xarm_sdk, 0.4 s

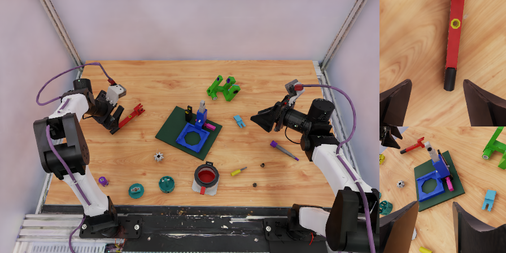R 322 -185 214, 60 78 -17, 68 -61 -40, 47. L 400 358 64, 43 -32 -85, -66 -75 -5, 68. Camera -172 22 954, 52 2 -86, 1 -100 -2
right.set_servo_cartesian([321.6, -184.5, 214.1, -113.1, -64.1, -16.8])
right.set_gripper_position(450)
left.set_servo_cartesian([400.5, 357.5, 63.6, -176.6, -32.1, -43.5])
left.set_gripper_position(656)

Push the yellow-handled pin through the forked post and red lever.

right.set_servo_cartesian([321.4, -184.3, 214.0, -113.1, -64.1, -16.8])
right.set_gripper_position(461)
left.set_servo_cartesian([388.5, 346.4, 57.9, -180.3, -35.3, -44.9])
left.set_gripper_position(664)
